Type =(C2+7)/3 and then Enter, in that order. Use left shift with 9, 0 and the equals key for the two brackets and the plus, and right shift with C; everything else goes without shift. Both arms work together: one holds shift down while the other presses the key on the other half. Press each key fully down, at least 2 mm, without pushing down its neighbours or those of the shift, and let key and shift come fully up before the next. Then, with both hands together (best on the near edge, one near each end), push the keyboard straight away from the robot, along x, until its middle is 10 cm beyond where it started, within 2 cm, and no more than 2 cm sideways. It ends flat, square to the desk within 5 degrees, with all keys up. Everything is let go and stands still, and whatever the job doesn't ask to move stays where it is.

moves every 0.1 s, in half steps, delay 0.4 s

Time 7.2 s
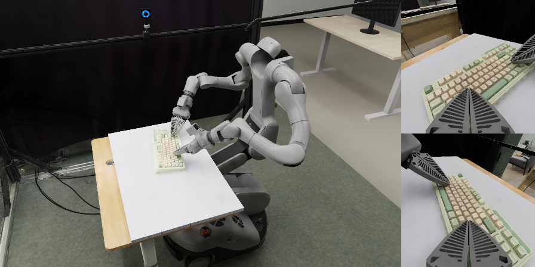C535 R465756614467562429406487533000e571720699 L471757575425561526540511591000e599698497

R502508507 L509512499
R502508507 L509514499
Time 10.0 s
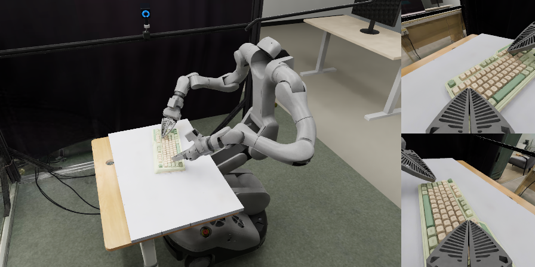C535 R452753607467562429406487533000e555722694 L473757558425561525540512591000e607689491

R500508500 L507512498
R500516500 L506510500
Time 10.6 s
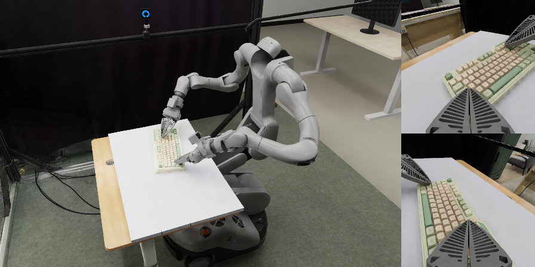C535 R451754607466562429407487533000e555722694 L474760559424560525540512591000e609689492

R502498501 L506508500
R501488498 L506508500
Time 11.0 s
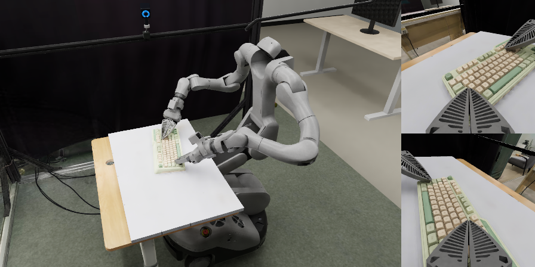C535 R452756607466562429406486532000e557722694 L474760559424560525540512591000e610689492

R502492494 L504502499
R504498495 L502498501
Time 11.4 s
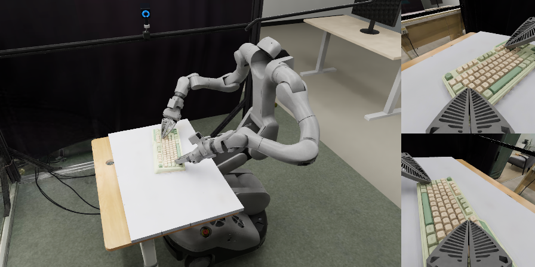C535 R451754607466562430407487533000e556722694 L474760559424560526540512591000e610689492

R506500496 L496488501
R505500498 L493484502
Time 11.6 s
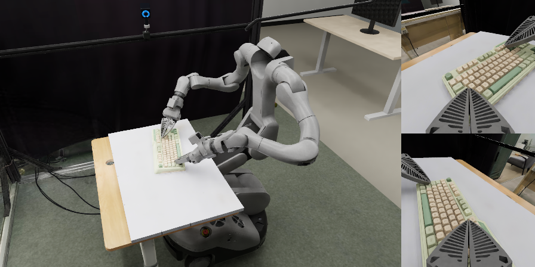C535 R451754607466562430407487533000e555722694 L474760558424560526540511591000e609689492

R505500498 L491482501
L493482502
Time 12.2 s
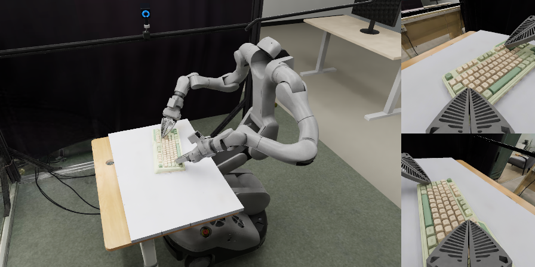C535 R452753607466562429407487533000e555722694 L474758558425561525540511591000e608689492

L496490501
L496494501
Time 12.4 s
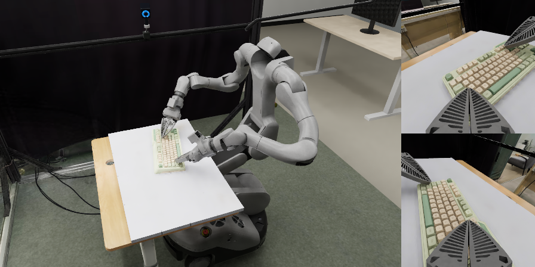C535 R452753607466562429406487533000e555722694 L474758558425561525540511591000e608689492

L497496501
hold
hold
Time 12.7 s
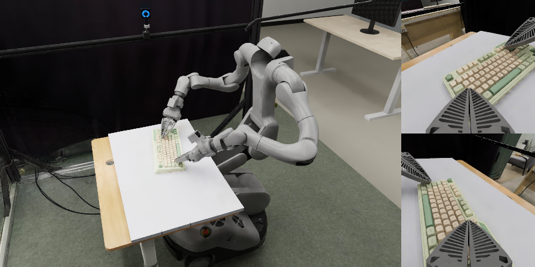C535 R452753607466562429406487533000e555722694 L474758559425561525540511591000e608689492

hold
hold
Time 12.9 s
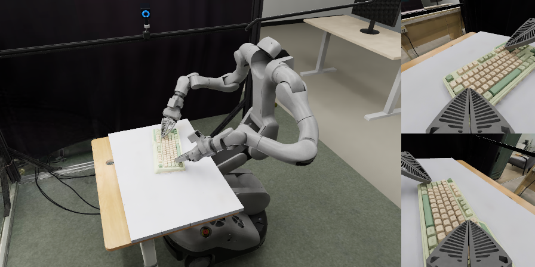C535 R452753607466562429406487533000e555722694 L474757558425561525540511591000e608689492

R502496477
R506492453
R502488437
R499490434
R499490432
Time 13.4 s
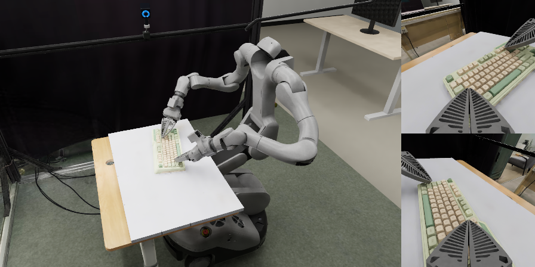C535 R453754605468562429406488532000e555722694 L474757559425561525540511591000e608689492

R495490456
R493494459
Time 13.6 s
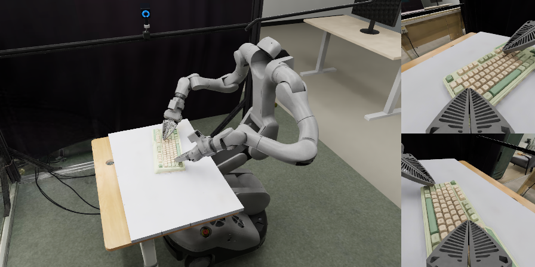C535 R455753599468563429406488532000e554723691 L474757559425561525540511591000e608689492

R496502452
R495506468
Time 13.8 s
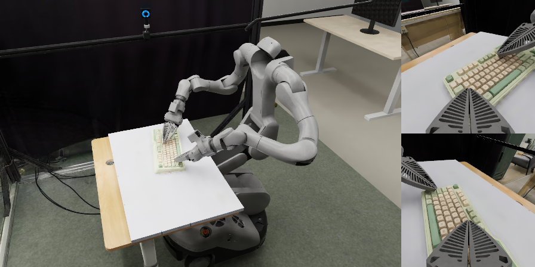C535 R456754591468563429406488532000e552724688 L474757559425561525540511591000e608689492

R488510493
R492514505
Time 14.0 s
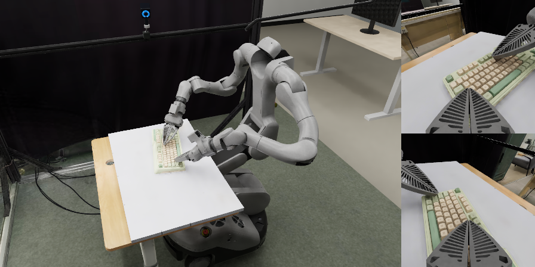C535 R456753587468562429406488532000e551724686 L474757559425561525540511591000e608689492

R498514506
R499514508
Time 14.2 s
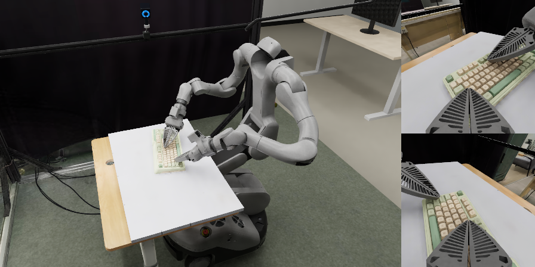C535 R457754583468562429406488532000e551725684 L474757559425561525540511591000e608689492

R497514509
R490494505
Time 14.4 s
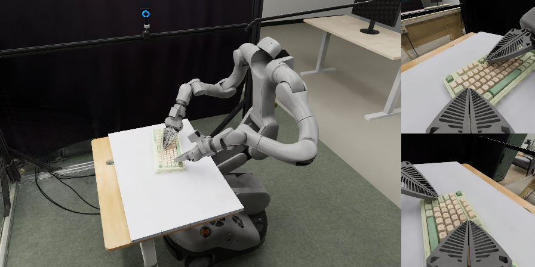C535 R457755583467562429406488532000e551725683 L474757559425561525540511591000e608689492

R485476499
R482472527 L498506499
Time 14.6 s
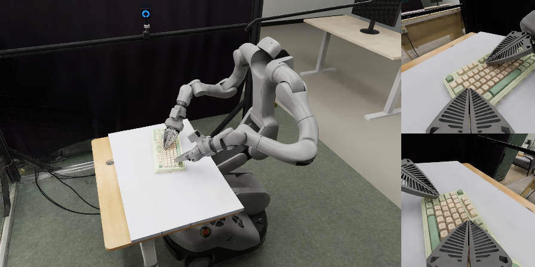C535 R457756583468562428406488532000e553725684 L474757559425561525540511591000e608689492

R482476555 L498512499
R486496569 L503516497
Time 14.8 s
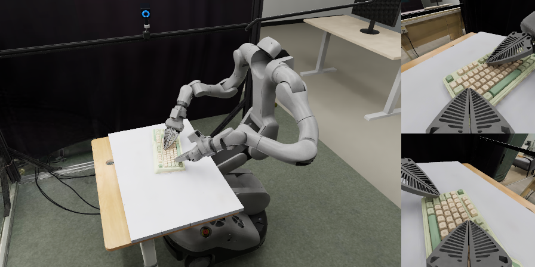C535 R457756584467562428406488532000e552725684 L474757559425561525540511591000e608689492

R493510567 L507516498
R496520541 L511518498
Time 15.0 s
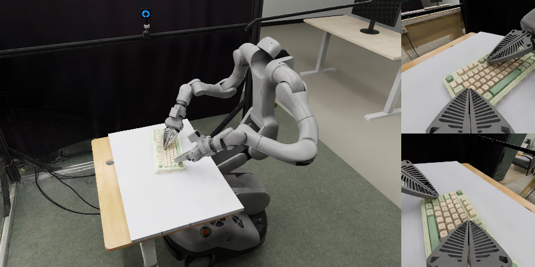C535 R456753585467562429406488533000e551725685 L474757559425561526540511591000e608689492

R502524513 L510516495
R503520503 L508512496
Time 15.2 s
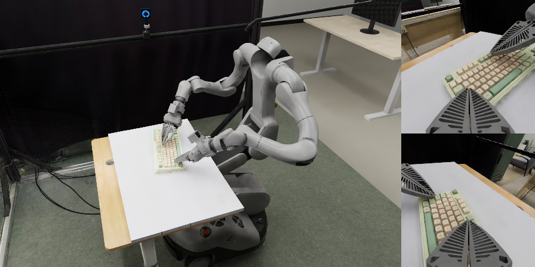C535 R454751592466562429407487533000e552724688 L473758559424560526540511591000e609689492

R502516505 L504510495
R502516505 L504510495
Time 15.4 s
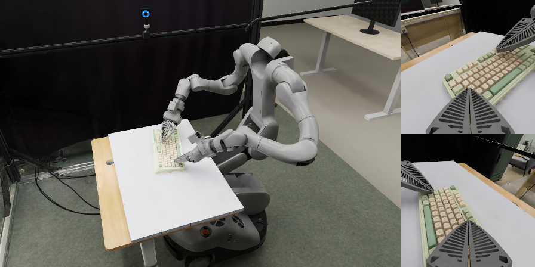C535 R453753597466562429406487533000e553723690 L474759559424560526540511591000e609689492

R500514506 L504510495
R495494502 L506510496
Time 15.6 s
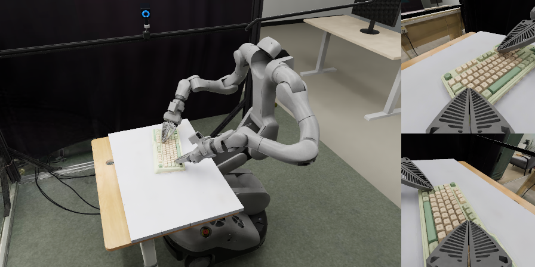C535 R454755598467562429406487533000e554723691 L474760559424560526540511591000e610689492

R490476498 L506510496
R517476512 L499494497
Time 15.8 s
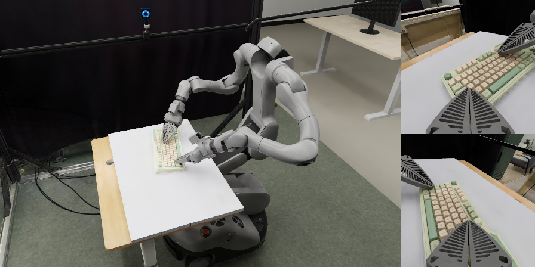C535 R454756598467562429406487532000e556723691 L474760559424560526540511591000e610689492

R544482526 L492478497
R539498523 L492480497
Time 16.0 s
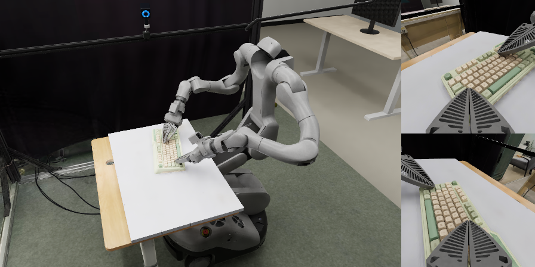C535 R454756598467562429406487533000e555723691 L474760559424560526540511591000e610689492

R542512524 L483480507
R552514534 L476486513
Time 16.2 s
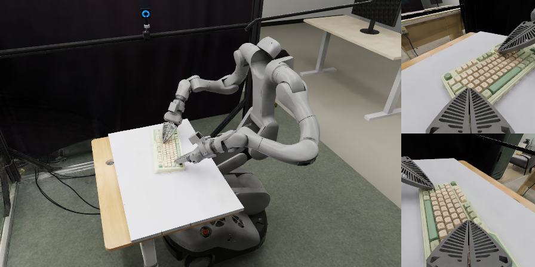C535 R456752599466562429407487533000e557723692 L474759559425561526540511591000e609689492

R543514522 L481488512
R519516507 L467486514
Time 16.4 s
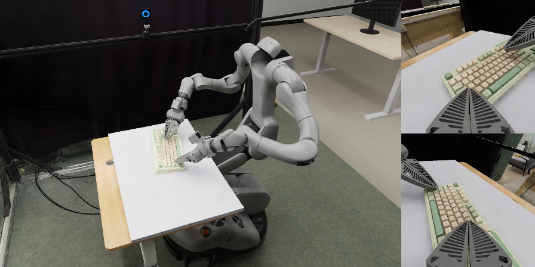C535 R460752601467562429406487533000e560723694 L474758558425561525540511591000e608689492

R499516502 L455488524
R498516506 L441484528
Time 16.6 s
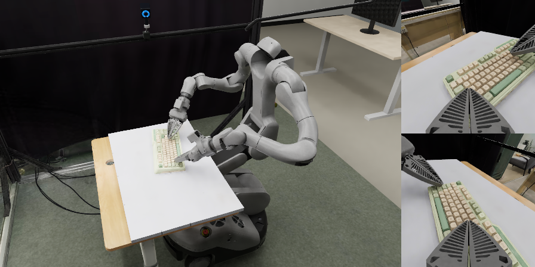C535 R464753605466562429407487533000e565722696 L472757560425561526540511591000e607690492

R502516505 L437484526
R502516507 L448488520
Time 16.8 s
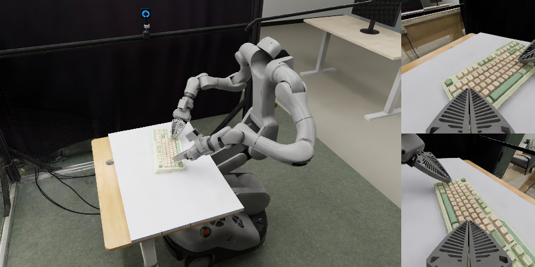C535 R467755605467562429406487532000e568721697 L470757561425561526540511591000e603692493

R499516508 L460490515
R494496504 L478494507
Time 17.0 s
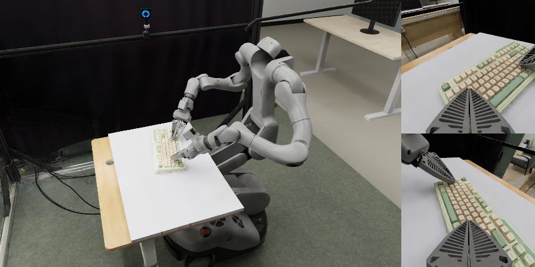C535 R467757605467562429406488532000e570721697 L464757565425562526540511591000e597696495

R490478498 L489494500
R485478505 L494504498
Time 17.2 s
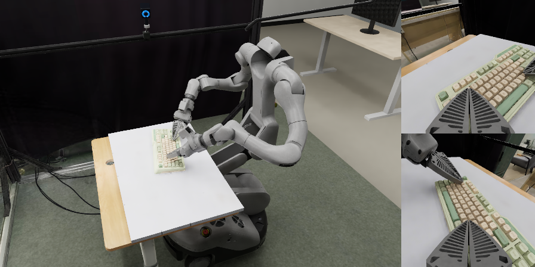C535 R467757605467562428406487532000e571721697 L460756567425561526540511591000e592697497

R483482511 L496512499
R479488522 L500510500
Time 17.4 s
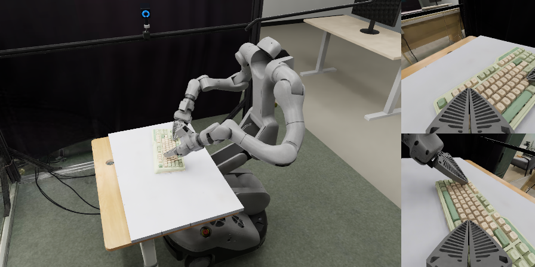C535 R467757606467562428406487532000e570721697 L458756568425561526540511591000e591698497

R477490528 L506510500
R474494531 L511514500
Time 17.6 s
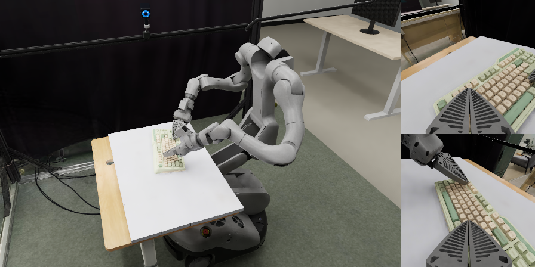C535 R467755606467562429406488533000e569721697 L458757567425561525540511591000e591698497

R474500531 L510514502
R478502524 L501494503
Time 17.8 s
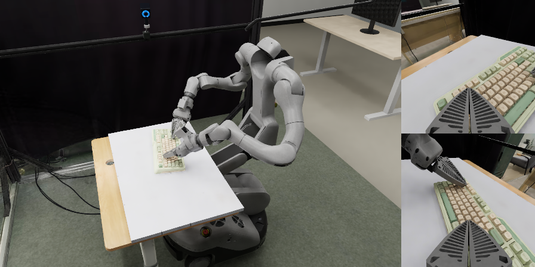C535 R465754608467562429406488533000e568721697 L458758567425561525540511591000e591698497

R483504517 L494476504
R488508509 L507476509501504503500
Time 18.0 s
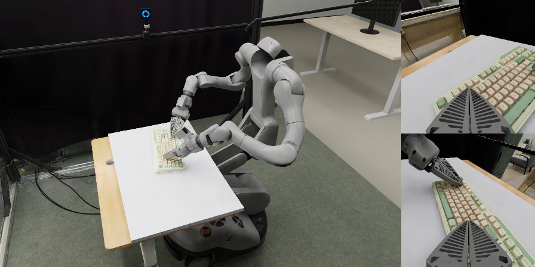C535 R463754612467562429406488533000e567721698 L458758567424560525539511591000e592698497

R492514504 L516480514503510510500
R497514503 L543492522506516513500
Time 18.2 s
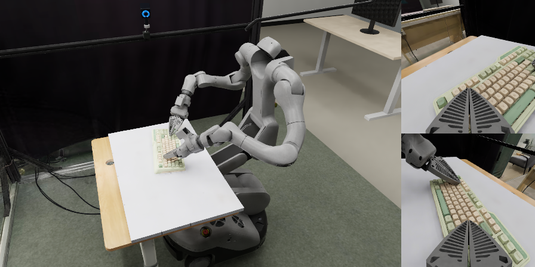C535 R461754614467562429406488533000e566720699 L459758567425561525540511591000e592698497

R500514506 L559492526507520515500
R500516506 L566498528508522518530
